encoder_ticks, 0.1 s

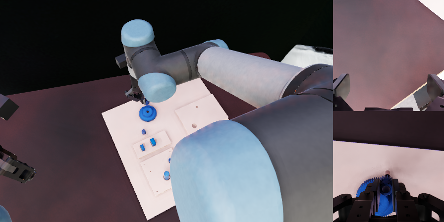R joints -171 -62 100 -128 -90 -11, 575 -22 59, -1 0 -100, 34 -94 -1, 14. L joints -203 -118 115 -90 -91 17, 331 254 319, 3 -3 -100, -64 -77 0, 85. Camera 143 4 759, 46 -11 -88, -22 -98 0
101,1337,3191,596,1028,1923,14,-262,709,3360,1022,1015,2243,85

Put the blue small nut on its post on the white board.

101,1345,3183,593,1027,1923,0,-262,709,3360,1022,1015,2243,85
